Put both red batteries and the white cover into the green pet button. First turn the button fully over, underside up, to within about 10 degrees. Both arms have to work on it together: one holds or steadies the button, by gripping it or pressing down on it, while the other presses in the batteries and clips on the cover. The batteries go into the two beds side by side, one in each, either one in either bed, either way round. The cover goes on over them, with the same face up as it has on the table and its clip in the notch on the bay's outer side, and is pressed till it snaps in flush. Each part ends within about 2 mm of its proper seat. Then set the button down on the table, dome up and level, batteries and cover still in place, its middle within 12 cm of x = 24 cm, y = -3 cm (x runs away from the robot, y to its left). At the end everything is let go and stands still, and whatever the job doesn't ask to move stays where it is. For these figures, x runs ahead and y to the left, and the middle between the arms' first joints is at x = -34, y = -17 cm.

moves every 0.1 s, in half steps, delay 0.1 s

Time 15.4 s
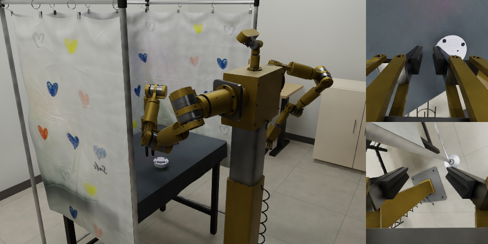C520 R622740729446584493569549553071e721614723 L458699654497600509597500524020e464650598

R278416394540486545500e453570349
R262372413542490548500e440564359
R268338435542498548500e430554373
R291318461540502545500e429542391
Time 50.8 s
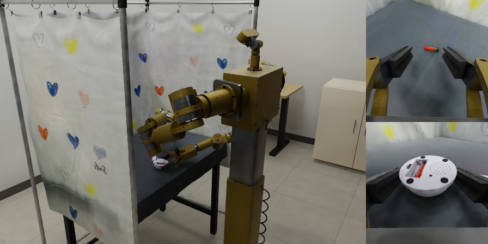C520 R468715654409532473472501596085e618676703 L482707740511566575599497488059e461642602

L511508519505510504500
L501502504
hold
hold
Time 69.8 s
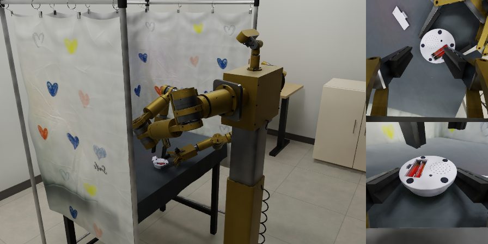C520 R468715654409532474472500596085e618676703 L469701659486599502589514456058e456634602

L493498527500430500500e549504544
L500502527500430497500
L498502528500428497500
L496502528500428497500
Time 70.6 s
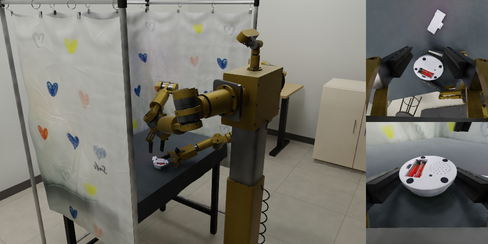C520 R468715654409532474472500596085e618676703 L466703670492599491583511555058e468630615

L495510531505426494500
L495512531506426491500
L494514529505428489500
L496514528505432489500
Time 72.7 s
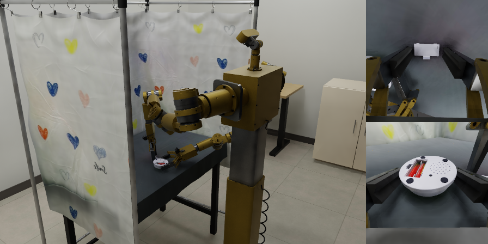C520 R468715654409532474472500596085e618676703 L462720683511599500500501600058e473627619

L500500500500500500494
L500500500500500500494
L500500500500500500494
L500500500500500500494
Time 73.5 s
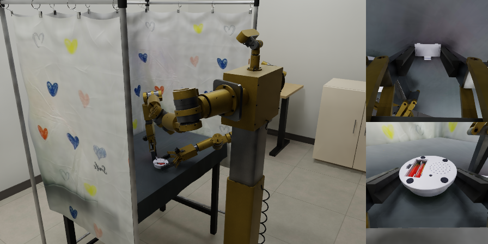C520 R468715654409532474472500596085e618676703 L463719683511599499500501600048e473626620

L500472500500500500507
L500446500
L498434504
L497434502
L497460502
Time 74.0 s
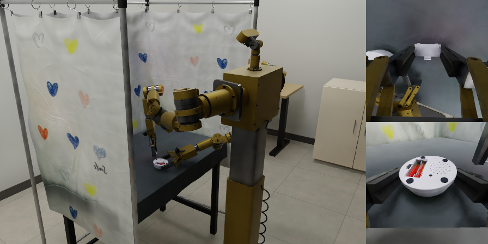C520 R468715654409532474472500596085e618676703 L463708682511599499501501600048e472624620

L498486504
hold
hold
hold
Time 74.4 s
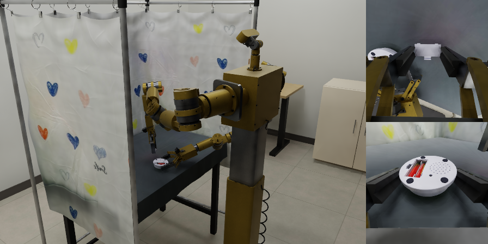C520 R468715654409532474472500596085e618676703 L462706683510599499500501600048e470623620

hold
L503498493501510502500
L503498488501518502500
L509496471501534504500
L514492461503550508500
L516496454503558508500
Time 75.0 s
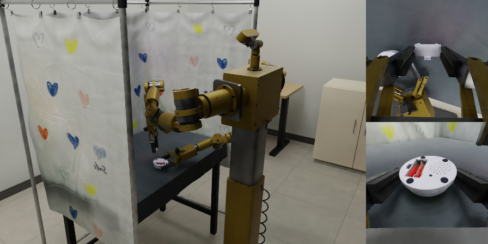C520 R468715654409532474472500596085e618676703 L464704679508600499520499598048e468626617

L515500449503560508500
L515500449503562508500
L515502449503562508500
L517506448503560508500
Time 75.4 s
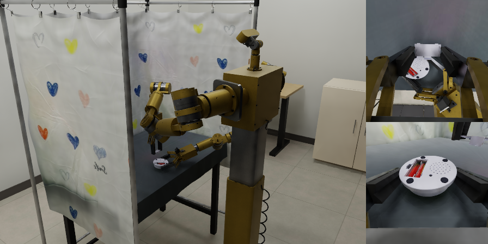C520 R468715654409532474472500596085e618676703 L468703668500600500566500575048e463636608

L517508448504560509500
L517510448503562510500
L517512448501562509500e496542461
L516514451503558508500e498542460
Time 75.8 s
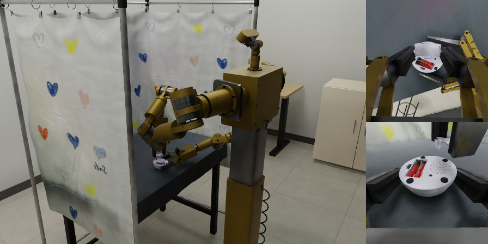C520 R468715654409532474472500596085e618676703 L471704659494600503591504542048e460642601

L519518454502554506500
L511514465501538504500
L505510476502522503500
L502504489501510502500
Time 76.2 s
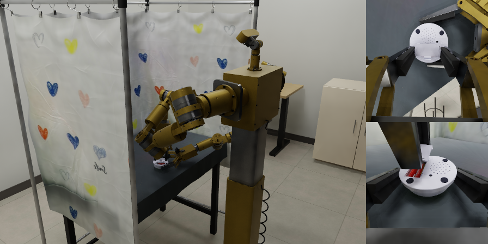C520 R468715654409532474472500596085e618676703 L474706651492599507599507510048e459648594

L501502494
hold
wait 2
L499508498500500500505
L499518498
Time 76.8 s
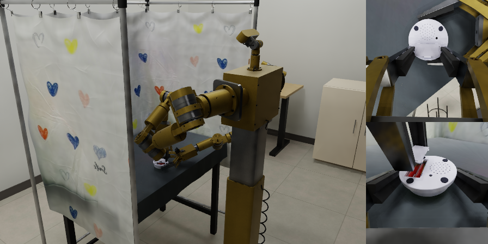C520 R468715654409532474472500596085e618676703 L474707650492599507599508507048e459649592

L499518498
L499516498
L499508498500500500514
L500502497500500500509
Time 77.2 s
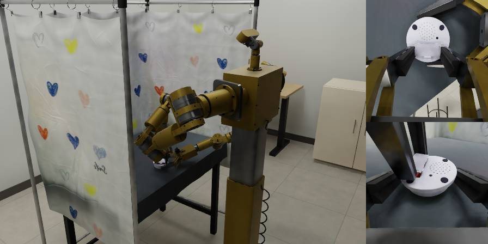C520 R468715654409532474472500596085e618676703 L474710650492599508599508507049e459650591

L502500499500500500506
hold
hold
hold
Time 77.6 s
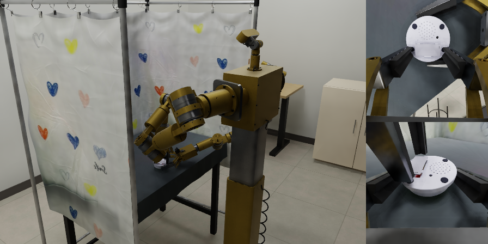C520 R468715654409532474472500596085e618676703 L474710650492599508599508507058e459649592

L498490501494500499500
L498478501492500499500
L499480506494500499466
L500488503500500500466
L500494500500500500477
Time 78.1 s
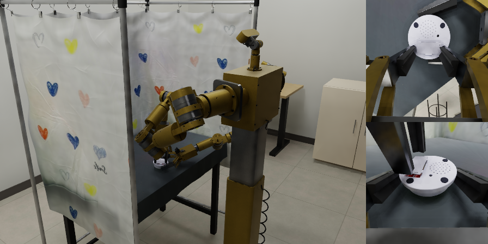C520 R468715654409532474472500596085e618676703 L473707649492600503600507507027e459647594

L500496500
L500502503
L500508503
L500512500
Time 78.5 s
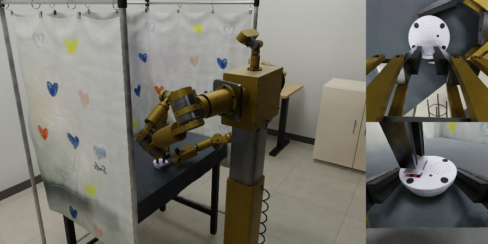C520 R468715654409532474472500596085e618676703 L473707650493600503599507507022e459647595

L499512498
L502508499
L504504499
L506502501
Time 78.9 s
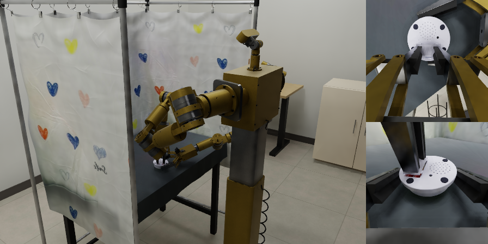C520 R468715654409532474472500596085e618676703 L473709650493600503599507507022e459648594

L506502501
L506502501
L507502500
L504502499
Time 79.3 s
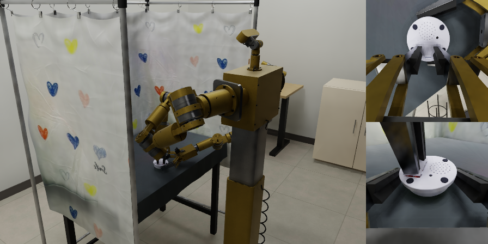C520 R468715654409532474472500596085e618676703 L474709650492600503599508507023e460648594

L502504499
hold
hold
hold
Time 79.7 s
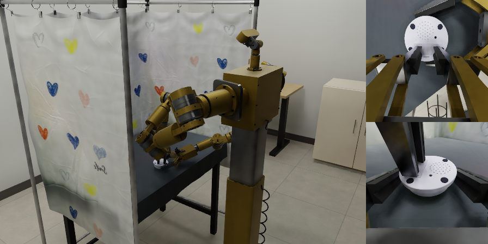C520 R468715654409532474472500596085e618676703 L475709650492600503599507507023e460648594

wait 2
L498502501
L498506501
L500504500
hold
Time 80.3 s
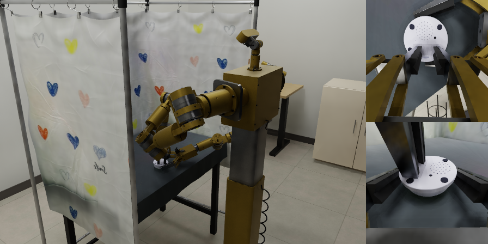C520 R468715654409532474472500596085e618676703 L475710650493600503599507507023e460649594

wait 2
R501498502 L500492500
R500494500 L500482500
R500488500 L500472500
R500482500 L501466502
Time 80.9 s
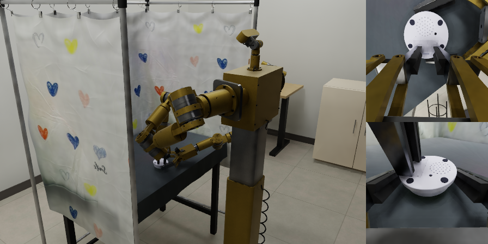C520 R468715655409532474473500596085e618676703 L475708649492600502600507507023e460648595

R501472504497502500490 L485456486
R498462504 L470446472
R497466510481510494490 L452442458
R496472515467516489490 L443442448
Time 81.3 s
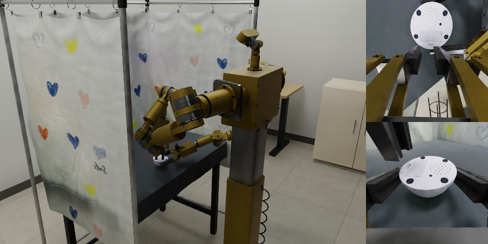C520 R467709656409533475474503597085e620674698 L471699645493600502600507506023e456645594

R496476518446524483490 L436458442
R492478523430530479490e499486478 L435474441e444480437
R489480530422536477490 L445494448e449484433
R486480539419538477490 L450504457
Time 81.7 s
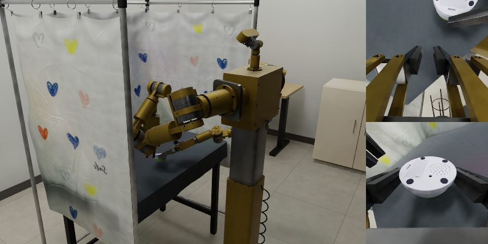C520 R466705662409535478501555583085e620671691 L458692632493600503600507507023e447641585

R484482543418540478490 L472506476
R482484547418542478490 L491502491
R482488547419542480490 Le486484488
R484488549417544481490 Le483480487
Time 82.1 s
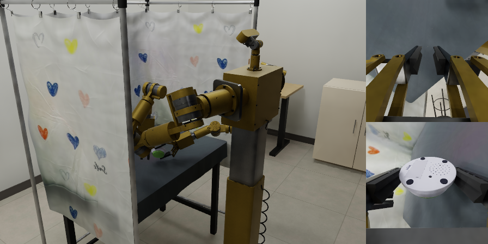C520 R463703670409538483533590527085e618670692 L456692629493600503600506506023e444640580

R485492548418544483490 L493498497
R484494549419546484490
R482498547418546485490
R482498547418546485490
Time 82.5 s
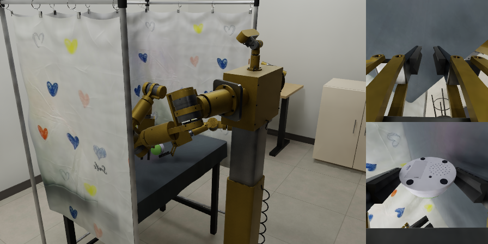C520 R460702680409541489541579455085e614670693 L455692629492600503599507507023e442638578

R484502546417546488490 Le487484489
R484502543419546490490 Le487484489
R489510535424544491490 L494498499
R488510531431540493490
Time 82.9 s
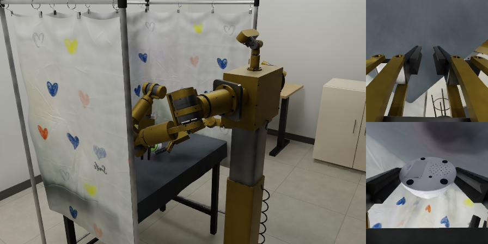C520 R458704688410544493522531407085e611669694 L455692629493600503600507507023e441637578

R492516523446530494490
R494520519462522495490
R497528512480512497490
R499536508493506497490
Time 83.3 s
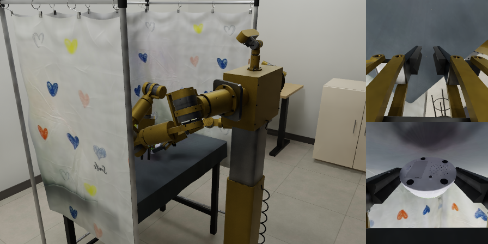C520 R456707691411545495506502400085e609669695 L455692629493600503600507507023e441636578

R504540505
R508540501e508516521 Le493492493
R511540502e510518525 Le493492493
R510540507
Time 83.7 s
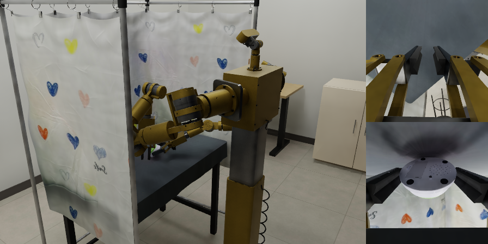C520 R456713691410543496504499400085e610670697 L455692629493600503600507507023e440636577

R510530503
R505514504
R501504502
hold
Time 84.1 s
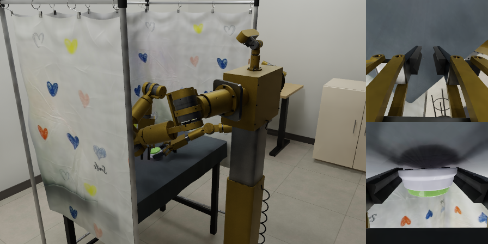C520 R457717691410544496504499400085e610671699 L455692629493600503600507507023e440635577

hold
R501502502501500502514
R501500502500500500507
R503502500500500500506
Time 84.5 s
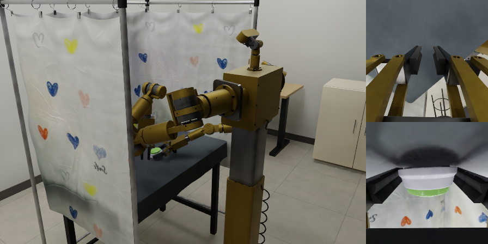C520 R458718692411545496504499400087e611671699 L455692629493600503600507507023e440635577

hold
hold
hold
hold
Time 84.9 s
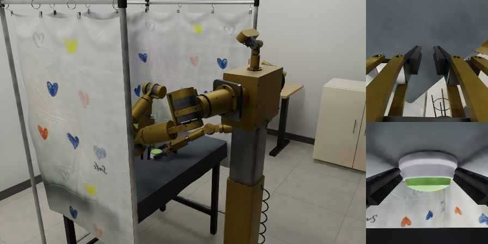C520 R458718692410544496504499400089e612672699 L455692629493600503600507507023e440635577

R520484500
R540468501
R550456501
R553448501
R552442500
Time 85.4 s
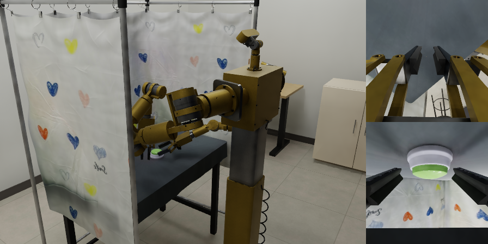C520 R467709694410544497504500400089e619672695 L455692629493600503600507507023e440635577

R552440500
R532464499
R510488497
hold
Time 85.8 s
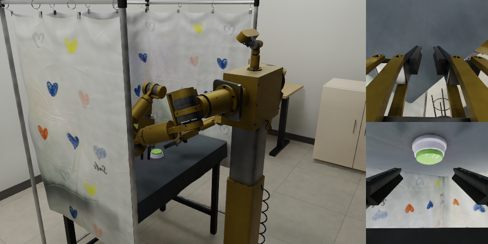C520 R473702694410544497503500400089e625671690 L455692629493600503600507507023e440635577

Re499504508
Re499506508
hold
hold
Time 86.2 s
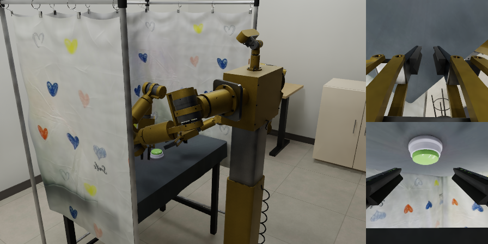C520 R473702692410544496504499400089e625671690 L455692629493600503600507507023e440635577

hold
hold
hold
hold
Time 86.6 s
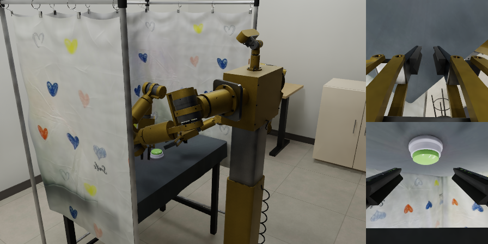C520 R473702692410544496504499400089e625672691 L455692629493600503600507507023e440635577

hold
hold
hold
hold
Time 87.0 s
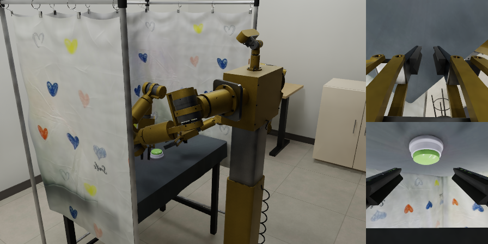C520 R473702692410544496504499400089e625672691 L455692629493600503600507507023e440635577

hold
hold
hold
hold
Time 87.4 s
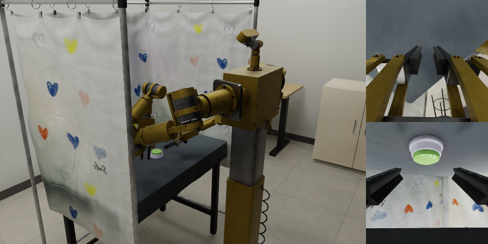C520 R473702692410544496504499400089e625672691 L455692629493600503600507507023e440635577

done
